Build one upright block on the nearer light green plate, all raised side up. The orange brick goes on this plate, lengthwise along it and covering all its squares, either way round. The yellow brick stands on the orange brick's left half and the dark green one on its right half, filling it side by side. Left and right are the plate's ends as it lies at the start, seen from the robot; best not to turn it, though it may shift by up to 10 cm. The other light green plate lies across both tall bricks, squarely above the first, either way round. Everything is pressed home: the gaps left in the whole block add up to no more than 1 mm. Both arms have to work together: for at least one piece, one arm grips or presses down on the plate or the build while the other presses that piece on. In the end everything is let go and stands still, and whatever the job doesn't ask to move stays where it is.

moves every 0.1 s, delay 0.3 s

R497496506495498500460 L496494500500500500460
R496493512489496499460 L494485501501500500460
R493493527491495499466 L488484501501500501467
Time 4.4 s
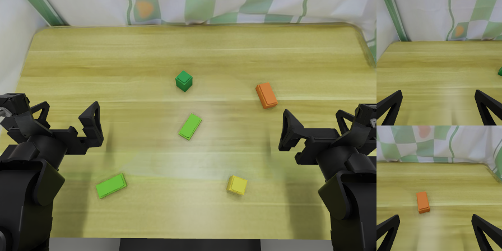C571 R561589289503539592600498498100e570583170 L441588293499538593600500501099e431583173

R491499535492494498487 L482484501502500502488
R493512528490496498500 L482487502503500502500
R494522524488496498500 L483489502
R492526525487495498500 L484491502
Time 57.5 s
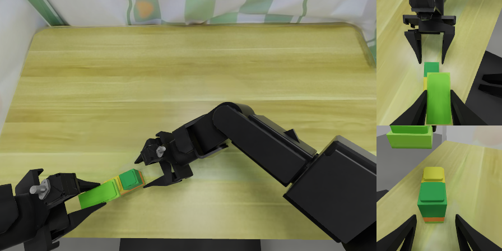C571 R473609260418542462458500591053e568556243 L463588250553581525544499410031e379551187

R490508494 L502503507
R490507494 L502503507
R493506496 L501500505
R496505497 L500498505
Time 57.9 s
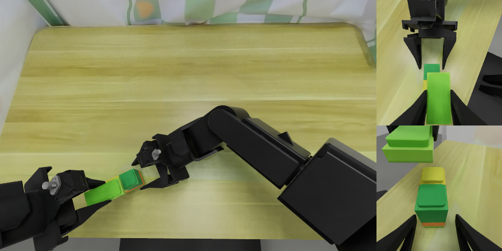C571 R471611259418542462458501591053e566557243 L464590251553581524544499410031e380552188

R498505498 L499497504
R497504498 L499497504
R497504498 L499497504
R497504497 L499497504
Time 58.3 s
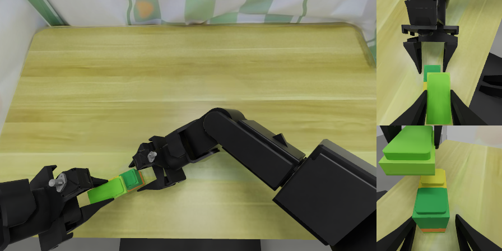C571 R470611258418542462458501591053e565557242 L465591251553581524544498410031e381553188

R498502498 L499497503
R498500500500500501493 L499499502
R498499500500500501493
hold
hold
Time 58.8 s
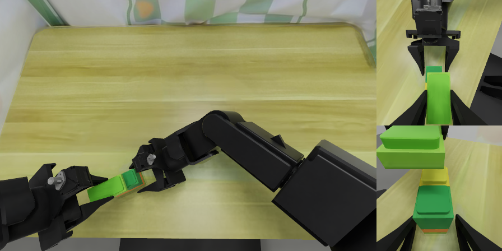C571 R470612257418543461458501591052e564557243 L465590252553581525544499410030e381553188

hold
hold
R500499500500500500471
R500500500500500500471
R500499500500500500484
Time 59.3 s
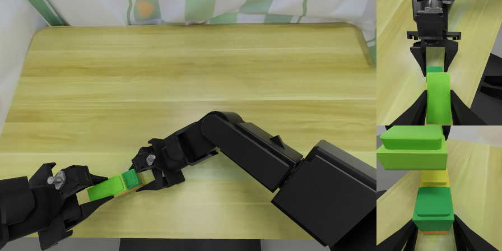C571 R469613257418543461458501591046e564557243 L465590252553581525544499410031e381553189

R500500500500500500488
R500499501500500500488
R500500501500500500488
hold
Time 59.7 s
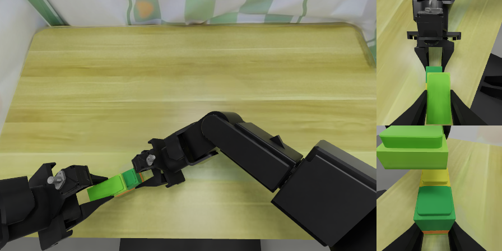C571 R469613257418543461458501591031e564557243 L465590252553581525544499410031e381553189

hold
R501501500
R501502500
R501502500
R502502501
R502502501
R501502501
R501502501
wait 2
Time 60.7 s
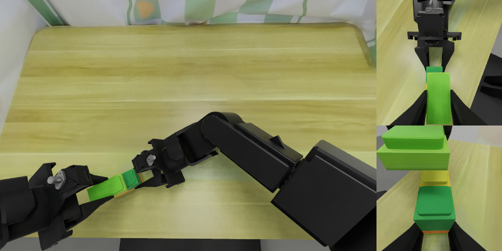C571 R469613257418542461457501591031e564557243 L465590252553581525544499410031e381553189

L502505502
L503511504
L504516505500499500490
L507515504
L506510501
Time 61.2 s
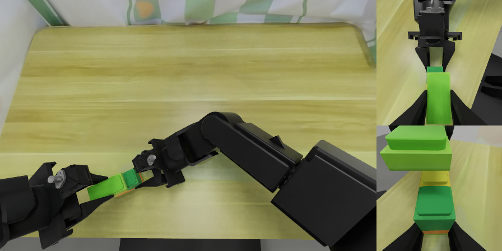C571 R469613257418542461457501591031e564557243 L464591253553581526544500410031e381553189

L504508502
L504507503
L505505502
L505504500
